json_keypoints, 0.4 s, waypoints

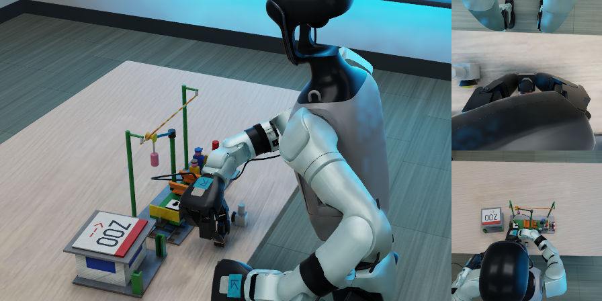R 187 50 23, -34 -4 -94, -6 100 -2, 21, tips -11 68 125, -10 96 123, -47 42 56. L 61 185 58, -7 -82 -57, 100 -7 -1, 27, tips 11 62 126, 11 97 129, 46 40 54. Camera -291 1056 861, 37 -79 -50, -91 -42 0
{"right": {"points": [228.3, 54.3, 135.6, 188.4, 29.2, 23.4, 185.9, 70.5, 22.6], "thumb": [-10.6, 67.9, 125.2], "index": [-9.9, 96.3, 123.4], "middle": [-46.9, 42.4, 55.6]}, "left": {"points": [69.4, 283.1, 126.6, 85.1, 183.3, 57.7, 37.8, 186.8, 58.1], "thumb": [11.0, 62.0, 126.0], "index": [11.3, 96.7, 129.4], "middle": [45.7, 39.5, 54.2]}}

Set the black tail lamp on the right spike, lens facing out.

{"right": {"points": [256.1, -7.1, 197.7, 213.8, -19.0, 85.6, 216.3, 0.8, 84.3]}, "left": {"points": [69.4, 283.1, 126.8, 88.5, 183.0, 57.9, 34.7, 187.1, 58.3], "thumb": [10.9, 62.7, 125.9], "index": [11.1, 96.0, 129.3]}}
